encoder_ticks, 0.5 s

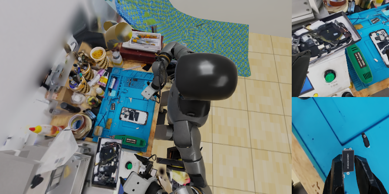R joints -27 -49 46 -46 86 72 -41, 148 -59 25, 22 33 -92, 85 -52 2, 13. L joints 40 68 101 -35 -62 85 -59, 165 278 258, 74 -31 -59, -37 -93 3, 82. Camera 127 175 776, 5 -29 -96, -98 -18 0
1736,1492,2576,1528,3030,2864,1585,13,2500,2819,3193,1655,1339,3019,1374,82

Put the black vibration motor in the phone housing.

1473,1770,2705,1755,3264,2870,1382,0,2500,2819,3193,1655,1339,3019,1374,82
